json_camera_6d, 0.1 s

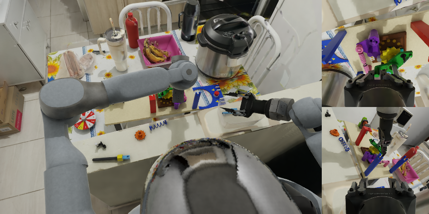R 254 -23 862, -68 -15 72, 23 -97 1, 52. L 66 -97 970, 2 3 100, -100 -2 2, 14. Camera 1019, 0 -53 -85
{"right": {"position": [0.254, -0.023, 0.862], "rotation": [-0.699, -0.171, -0.694, 0.230, -0.973, 0.008], "gripper": 0.052}, "left": {"position": [0.066, -0.097, 0.970], "rotation": [-0.024, 0.999, -0.026, -1.000, -0.024, 0.020], "gripper": 0.014}}

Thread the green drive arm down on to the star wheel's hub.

{"right": {"position": [0.254, -0.023, 0.862], "rotation": [-0.699, -0.172, -0.694, 0.231, -0.973, 0.008], "gripper": 0.052}, "left": {"position": [0.065, -0.087, 0.978], "rotation": [-0.025, 0.998, -0.055, -1.000, -0.024, 0.020], "gripper": 0.000}}
